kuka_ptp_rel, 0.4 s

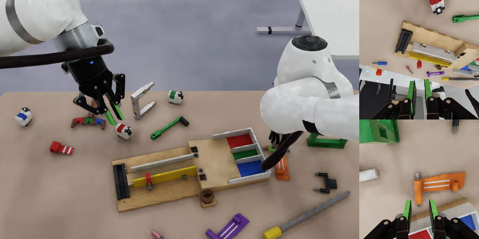R joints 31 9 -12 -122 2 130 120, 527 -220 46, -2 0 -100, -99 17 2, 35. L joints -9 13 -1 -93 -25 86 -47, 507 194 188, -41 -36 -84, 67 -75 0, 19. Camera -13 47 836, 62 -1 -79, -2 -100 0

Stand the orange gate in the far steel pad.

R: PTP_REL {A1 -0.02, A2 2.16, A3 -0.02, A4 -0.69, A5 0.80, A6 2.67, A7 -0.67}
R: GRIP(35.3)
L: GRIP(19.2)
